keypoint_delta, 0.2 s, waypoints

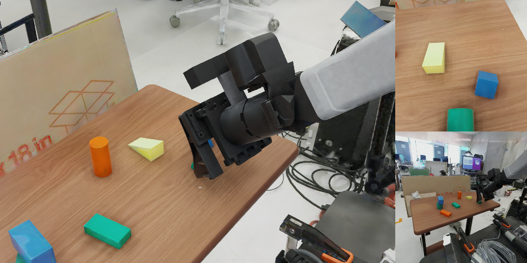R 30 500 582, -50 67 55, 73 0 68, 69. Camera 526, 0 60 80, 100 0 0

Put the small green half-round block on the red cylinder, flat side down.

R493505505501497505495497499
